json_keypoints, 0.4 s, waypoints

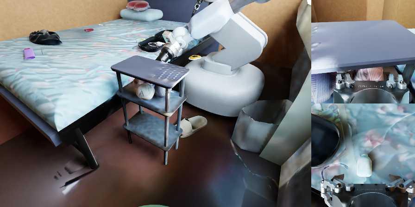R 350 -360 149, 37 17 -91, 41 -91 0, 103. L 83 661 38, 14 86 -49, 99 -16 0, 65. Camera -347 1148 407, 47 -63 -61, -81 -59 -2
{"right": {"points": [305.5, -380.4, 258.6, 325.1, -304.1, 149.2, 375.6, -416.1, 149.1]}, "left": {"points": [66.7, 558.4, 97.8, 125.3, 654.7, 38.6, 41.0, 668.0, 38.3]}}

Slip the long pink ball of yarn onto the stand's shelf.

{"right": {"points": [306.9, -380.5, 259.5, 326.0, -304.0, 150.0, 376.9, -416.5, 149.9]}, "left": {"points": [65.8, 559.9, 95.7, 132.5, 655.0, 36.4, 31.5, 671.0, 36.5]}}
